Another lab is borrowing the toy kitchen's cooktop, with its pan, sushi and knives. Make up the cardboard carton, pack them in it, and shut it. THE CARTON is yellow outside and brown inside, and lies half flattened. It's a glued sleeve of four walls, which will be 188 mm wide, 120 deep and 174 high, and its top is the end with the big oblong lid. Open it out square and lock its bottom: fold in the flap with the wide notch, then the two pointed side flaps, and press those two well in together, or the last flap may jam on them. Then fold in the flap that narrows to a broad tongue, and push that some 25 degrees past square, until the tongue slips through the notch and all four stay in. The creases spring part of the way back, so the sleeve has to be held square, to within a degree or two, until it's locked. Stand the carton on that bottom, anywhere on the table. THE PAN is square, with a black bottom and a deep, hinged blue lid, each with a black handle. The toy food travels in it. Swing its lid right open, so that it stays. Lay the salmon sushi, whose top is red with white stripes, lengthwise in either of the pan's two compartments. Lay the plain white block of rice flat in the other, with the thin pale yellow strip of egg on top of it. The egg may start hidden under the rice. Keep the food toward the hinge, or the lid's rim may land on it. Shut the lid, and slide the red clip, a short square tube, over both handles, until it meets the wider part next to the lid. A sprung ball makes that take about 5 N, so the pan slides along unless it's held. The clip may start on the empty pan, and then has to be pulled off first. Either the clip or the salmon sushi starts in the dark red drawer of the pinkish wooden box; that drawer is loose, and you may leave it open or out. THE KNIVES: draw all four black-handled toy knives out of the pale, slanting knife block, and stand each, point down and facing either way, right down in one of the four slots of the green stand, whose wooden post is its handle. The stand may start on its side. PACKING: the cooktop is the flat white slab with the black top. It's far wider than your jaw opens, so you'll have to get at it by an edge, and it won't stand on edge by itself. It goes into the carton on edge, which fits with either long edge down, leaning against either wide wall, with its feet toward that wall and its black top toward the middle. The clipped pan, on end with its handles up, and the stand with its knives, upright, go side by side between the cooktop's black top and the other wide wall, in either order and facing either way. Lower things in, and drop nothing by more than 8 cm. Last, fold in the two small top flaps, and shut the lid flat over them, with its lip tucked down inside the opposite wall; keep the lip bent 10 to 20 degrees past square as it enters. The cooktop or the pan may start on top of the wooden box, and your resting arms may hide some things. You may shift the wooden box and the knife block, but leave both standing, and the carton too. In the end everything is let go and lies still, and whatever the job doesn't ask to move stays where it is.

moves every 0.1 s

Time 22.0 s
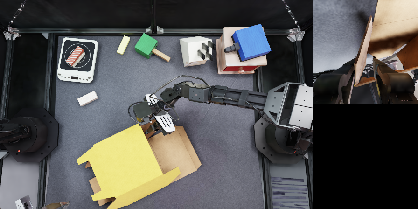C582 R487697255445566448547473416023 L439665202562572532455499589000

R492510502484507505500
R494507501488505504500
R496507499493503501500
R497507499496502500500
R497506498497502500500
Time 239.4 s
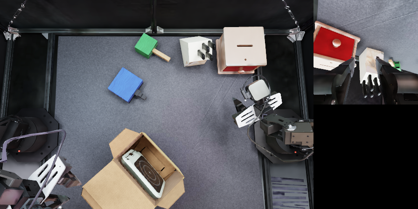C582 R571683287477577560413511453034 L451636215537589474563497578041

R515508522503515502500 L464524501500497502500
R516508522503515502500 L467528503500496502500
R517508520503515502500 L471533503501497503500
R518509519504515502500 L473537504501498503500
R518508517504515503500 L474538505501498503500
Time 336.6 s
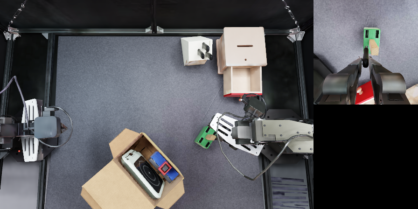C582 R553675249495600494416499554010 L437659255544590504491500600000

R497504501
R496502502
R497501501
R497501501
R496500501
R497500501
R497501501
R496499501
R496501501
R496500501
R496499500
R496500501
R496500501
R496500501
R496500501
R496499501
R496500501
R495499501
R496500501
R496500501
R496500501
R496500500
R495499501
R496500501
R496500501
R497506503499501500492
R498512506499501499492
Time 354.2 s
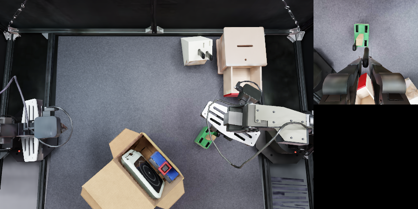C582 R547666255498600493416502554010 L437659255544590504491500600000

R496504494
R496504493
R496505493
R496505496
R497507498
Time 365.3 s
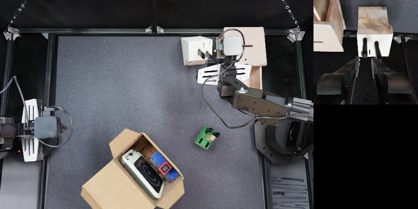C582 R547669314493571570400500490020 L437659255544590504491500600000

R499503510502499500507
R500507512
R500508513
R499508512
R500507512
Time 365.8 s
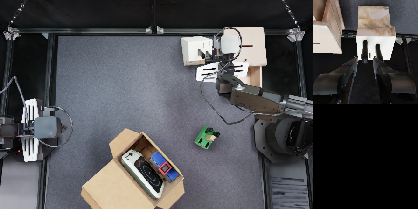C582 R547672317493571570401501489025 L437659255544590504491500600000

R500505508
R500501506
R499499504501501501475
R499498504501501501475
R500498504501501501488
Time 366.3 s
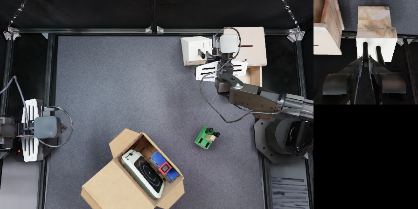C582 R547673318493571570401501490010 L437659255544590504491500600000

R500498504501500501492
R500499504501500501492
R500498504501500501492
R499498504
R499498504
R500488498
R500478492
R500468487
R498462485
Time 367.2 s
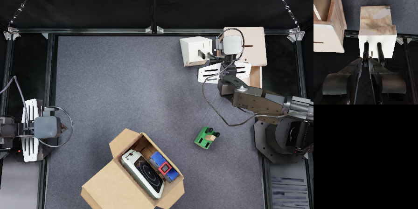C582 R548669315494571570401502490010 L437659255544590504491500600000

R497456482
R497452479
R496456474498504504491
R496461471494509506491
R492476465492511507491
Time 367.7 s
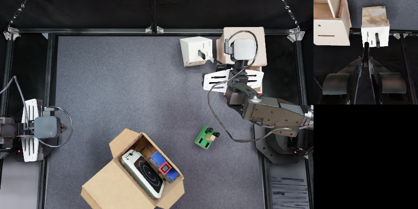C582 R549655303498574567400500497010 L437659255544590504491500600000

R490485461490512509491
R488493463491509508491
R487496463491508507491
R487498463491509507491
R486499460491509507491
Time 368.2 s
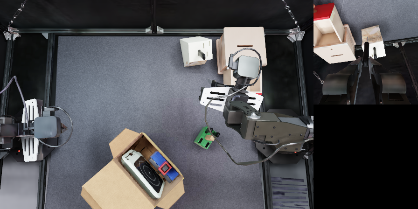C582 R546655286500584555401492513010 L437659255544590504491500600000

R488498472494505505491
R488498472494505505491
R488498467493507505491
R487499460491508506491
R489498472494505504491
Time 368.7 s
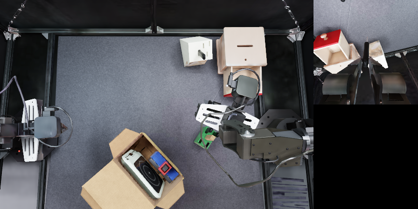C582 R543656272501589545404489524010 L437659255544590504491500600000

R490497471494505505491
R489498467493508506491
R489499458491508506491
R491498469493505504491
R495498469493506503491
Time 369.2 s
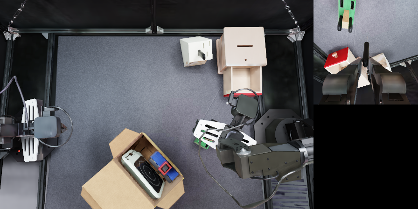C582 R542658258501594535407488535010 L437659255544590504491500600000

R499498466491509503491
R500500462490509503491
R506501467490509499491
R509501475490508495491
R510501480491507493491
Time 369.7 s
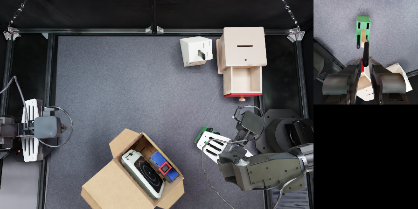C582 R546660245509597521412497548010 L437659255544590504491500600000

R505499488494505496491
R500502493497504499491
R497505497498503501491
R497508498
R499509499
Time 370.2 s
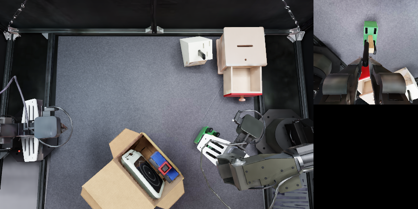C582 R547662242512598516414502551010 L437659255544590504491500600000

R500509500500502500491
R499508500500502499491
R499508499
R499506499
R499504500
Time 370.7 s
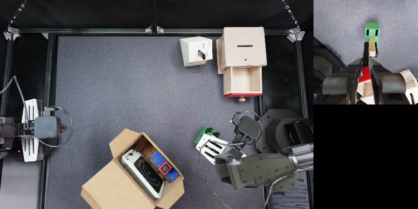C582 R547666241513598516415503552010 L437659255544590504491500600000

R499502500
hold
hold
R498500501
hold
R498500500
R498499501
hold
R498499501
R499498500
R498498500
R498498501
R498498500
hold
hold
R498498500
R498499500
R498499500
hold
hold
R498499501
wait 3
R499502499
R497504498
R498505498
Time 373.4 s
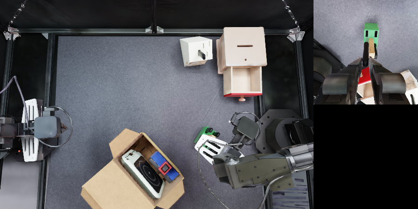C582 R546667241513598516415503553010 L437659256544590504491500600000

R499506498
R500508498
R501508498
R502509498
R504511498
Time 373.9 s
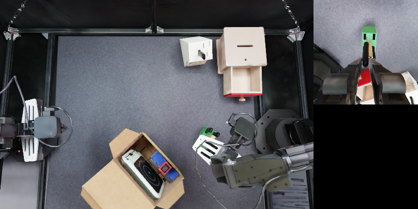C582 R545669241512598515415502553010 L437659256544590504491500600000

R504511499
R505511500
R505511500
R504511499
R505511500
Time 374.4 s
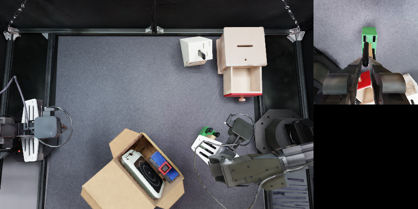C582 R545672241512598515415502553010 L437659255544590504491500600000

R505511500
R506511501
R500500500500500500492
R500500500
R501501500
hold
R502496500
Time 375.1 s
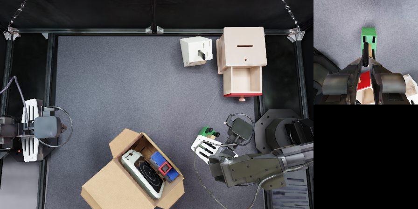C582 R545672241511598515415502553010 L437659255544590504491500600000

R501491500
R501487500
R501485500
R501490500
R501494500
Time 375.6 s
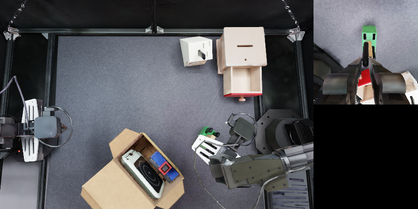C582 R545668241513598516416502554010 L437659255544590504491500600000

R501497500
R501497500
R501497500
R501497500
R501497500
R500497500
R501497500
R501498500
R501497500
R502497500
R501497501
R501497500
R502498500
R501498500
R500496500
R501498500
R501497499
R501497500
R501497500
R501497500
R501497500
R501497500
R501497500
R503499501
R505500502
R506501502
R509504504
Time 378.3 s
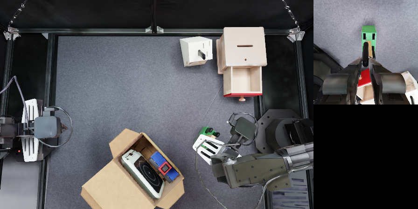C582 R545668241511598515416501554010 L437659255544590504491500600000

R509505504
R508503504
R506506502
R505508502
R504508502
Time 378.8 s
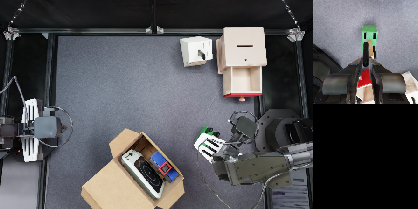C582 R546670242511598515416501554010 L437659255544590504491500600000

R505509502
R505510502
R505509501
R505509501
R504510502
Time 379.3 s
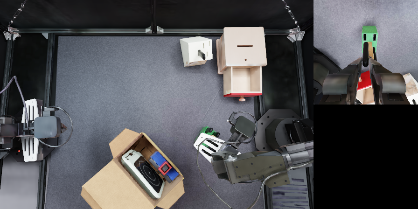C582 R546672242510598515416501553010 L437659255544590504491500600000

R505509502
R500500500500500500492
hold
R501500500
hold
R500495500
R501490500
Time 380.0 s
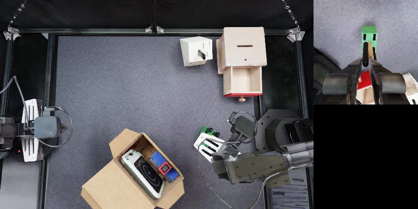C582 R546671242510598515416501554010 L437659255544590504491500600000

R501487500
R501486500
R501490500
R501493499
R501497499
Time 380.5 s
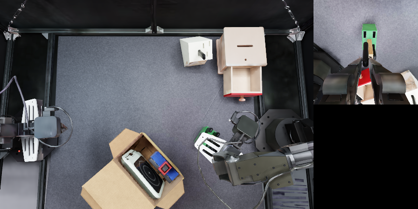C582 R546668242511598515416501554010 L437659255544590504491500600000

R501497500
R501497499
R501497500
R501498500
R501497500
R501497499
R501498499
R500497500
R500497500
R501497499
R501498499
R501498500
R501498500
R501497499
R501497500
R501498499
R501498500
R501497500
R501498500
R501498500
R501498500
R501498500
R501500498
R502502496
R501503495
R502506494
R503509494
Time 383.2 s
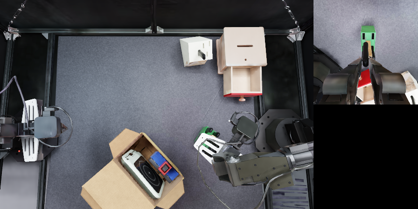C582 R545668241509598515416500555010 L437659255544590504491500600000

R504509496
R504509497
R505511497
R505511497
R505512498
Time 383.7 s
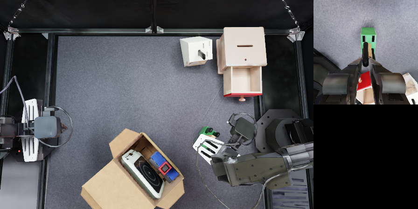C582 R545671241509599515416500554010 L437659255544590504491500600000

R506512499
R505511499
R505512499
R500500500500500500492
R500500500
